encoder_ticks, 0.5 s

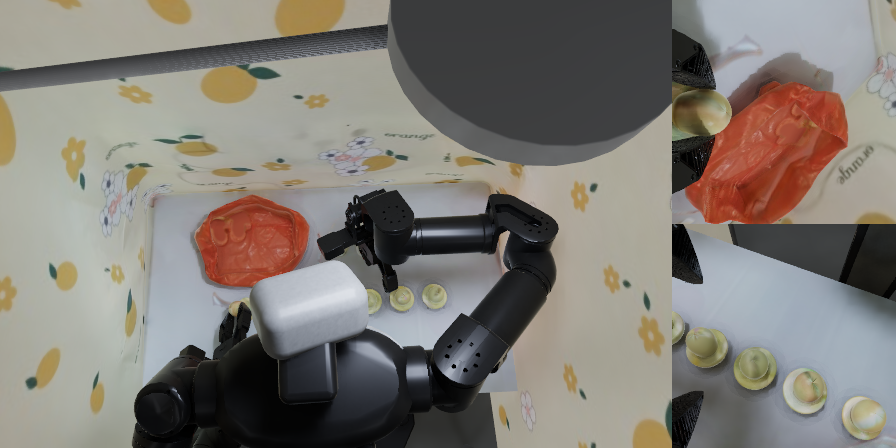R joints -74 -46 92 -133 2 65 97, 234 -155 180, -43 -8 -90, 82 37 -43, 92. L joints 65 16 -11 -124 48 -18 7, 205 220 66, 88 -1 -48, 31 -75 59, 41. Camera 6 -47 1377, 30 -1 -95, -7 -100 -1
1200,1525,3096,532,2072,2785,3153,92,2788,2230,1926,636,2592,1840,2127,41

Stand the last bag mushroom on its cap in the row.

1200,1525,3096,532,2072,2785,3153,92,2730,2212,1869,744,2320,1743,2258,26
